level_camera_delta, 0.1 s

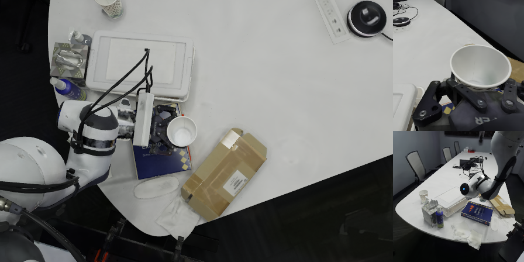R -37 853 92, 87 49 -8, -9 -1 -100, 79. Camera 1011, 0 99 12, 100 0 0

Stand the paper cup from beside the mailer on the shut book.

R454494492501492502501
